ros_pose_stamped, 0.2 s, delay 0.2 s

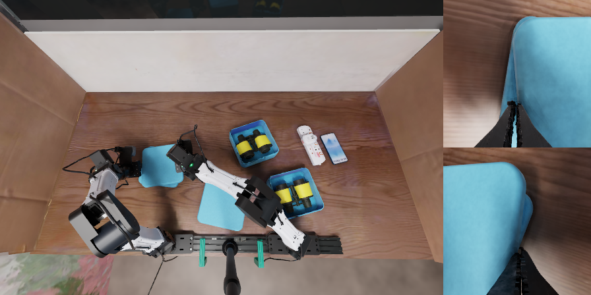R 346 209 53, 40 36 -84, 29 -92 -25, 0. L 321 408 50, 47 -15 -87, 3 -98 18, 0. Camera 65 28 898, 38 1 -93, 0 -100 -1
right_pose: {position: {x: 0.3457, y: 0.2092, z: 0.0529}, orientation: {x: -0.954, y: -0.112, z: -0.229, w: 0.160}}
right_gripper: {position: 0.0000}
left_pose: {position: {x: 0.3208, y: 0.4084, z: 0.0503}, orientation: {x: 0.966, y: 0.035, z: 0.241, w: 0.086}}
left_gripper: {position: 0.0000}

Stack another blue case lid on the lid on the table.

right_pose: {position: {x: 0.3298, y: 0.2470, z: 0.0546}, orientation: {x: -0.944, y: -0.125, z: -0.229, w: 0.203}}
left_pose: {position: {x: 0.3224, y: 0.3946, z: 0.0408}, orientation: {x: 0.955, y: 0.019, z: 0.260, w: 0.142}}
